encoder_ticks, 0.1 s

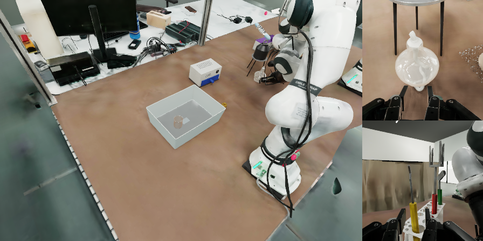R joints -13 53 41 -113 41 95 -143, 256 -124 159, -84 54 4, 54 84 1, 36. L joints -44 33 -13 -122 117 152 -138, 370 25 29, 61 -30 -74, -43 -90 1, 36. Camera -57 1133 788, 48 -45 -76, -62 -78 7
1901,2651,2512,757,2510,3134,420,36,1551,2418,1899,656,3384,3782,478,36

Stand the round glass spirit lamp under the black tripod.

1901,2651,2512,757,2510,3134,420,36,1554,2435,1905,680,3378,3788,498,36
